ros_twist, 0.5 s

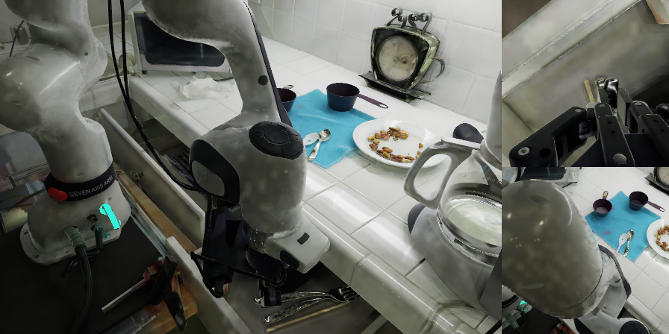R 146 -397 102, 0 0 -100, 59 81 0, 15. Camera -131 -672 691, 52 60 -60, 76 -65 1

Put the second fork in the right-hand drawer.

twist: {linear: {x: 0.010, y: -0.031, z: -0.065}, angular: {x: 0.00, y: 0.00, z: 0.21}}
gripper: {position: 0.000}
